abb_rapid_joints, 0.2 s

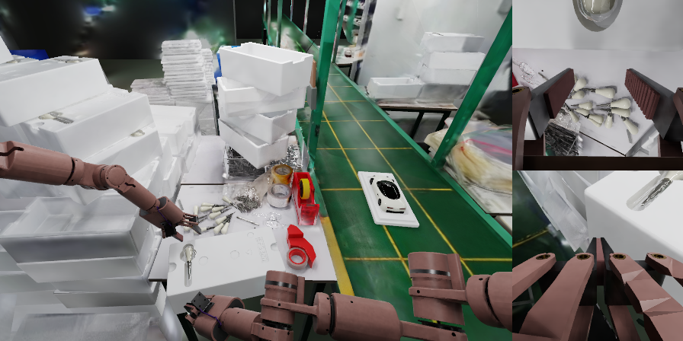R joints -52 111 28 -65 3 48 32, 342 170 85, 41 62 -67, 83 -55 0, 0. L joints -6 60 49 -69 31 -25 -25, 568 216 95, 21 -34 -92, -14 92 -37, 60. Torso joints 162. Base. Camera 58 -2 752, 79 0 -61, 0 -100 0
T_ROB_R: MoveAbsJ [-52.4,111.1,27.9,-65.0,2.9,48.1,32.2], vmax, fine, tool0;
T_ROB_R: g_MoveTo 0.0;
T_ROB_L: MoveAbsJ [-5.8,59.7,49.1,-69.1,30.9,-25.0,-24.9], vmax, fine, tool0;
T_ROB_L: g_MoveTo 59.8;
Set_torso [161.9];
Set_base [0.0,0.0,0.0];

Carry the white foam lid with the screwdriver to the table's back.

T_ROB_R: MoveAbsJ [-51.5,111.2,28.7,-63.3,4.2,46.9,31.1], vmax, fine, tool0;
T_ROB_L: MoveAbsJ [-5.7,59.7,49.4,-70.8,31.5,-22.9,-25.8], vmax, fine, tool0;
T_ROB_L: g_MoveTo 60.3;
Set_base [-0.2,-0.1,0.0];
